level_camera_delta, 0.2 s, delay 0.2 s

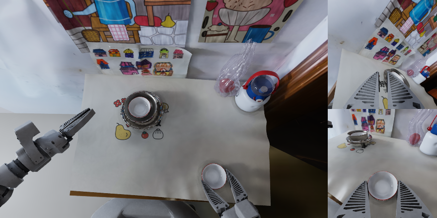R 164 728 -9, -29 64 71, 93 0 38, 81. L -273 671 211, 62 27 74, 69 -63 -35, 20. Base. Camera 769, -2 95 32, 100 2 0

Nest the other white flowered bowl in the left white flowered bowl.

R488472513499499500459 L500500500500500500501 B500500500
